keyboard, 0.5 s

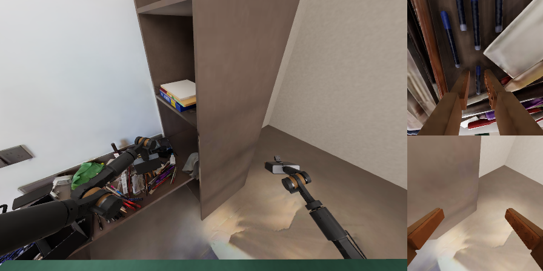R 422 658 581, 0 59 81, 100 0 -1, 72. L -333 733 554, 0 100 0, 90 0 43, 16. Base. Camera 747, 0 60 80, 100 1 0

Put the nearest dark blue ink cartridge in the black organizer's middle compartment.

L> f2 x1
